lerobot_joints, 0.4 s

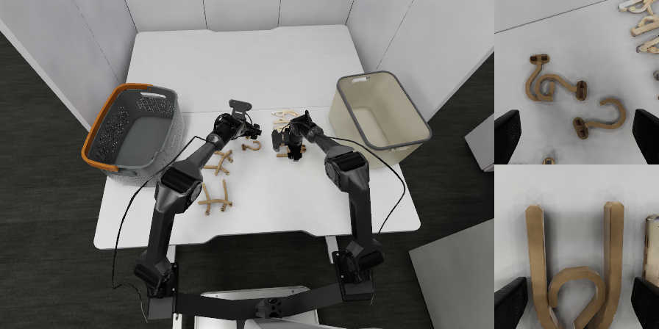R joints 16 135 -101 -6 51 -68, 481 -176 21, 18 0 -98, 98 -1 18, 81. L joints -32 128 -109 11 40 -20, 511 23 136, 55 -18 -82, -33 -94 -2, 89. Camera -117 46 993, 48 -3 -88, -6 -100 0
{"right_j1.pos": 16.0, "right_j2.pos": 134.7, "right_j3.pos": -101.1, "right_j4.pos": -5.9, "right_j5.pos": 51.1, "right_j6.pos": -68.5, "right_grip.pos": 82, "left_j1.pos": -31.6, "left_j2.pos": 128.5, "left_j3.pos": -108.8, "left_j4.pos": 11.5, "left_j5.pos": 40.3, "left_j6.pos": -20.4, "left_grip.pos": 89}

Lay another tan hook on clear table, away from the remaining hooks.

{"right_j1.pos": 16.1, "right_j2.pos": 130.6, "right_j3.pos": -102.4, "right_j4.pos": -5.6, "right_j5.pos": 54.9, "right_j6.pos": -66.2, "right_grip.pos": 41, "left_j1.pos": -31.6, "left_j2.pos": 128.5, "left_j3.pos": -108.8, "left_j4.pos": 11.5, "left_j5.pos": 40.3, "left_j6.pos": -20.4, "left_grip.pos": 90}
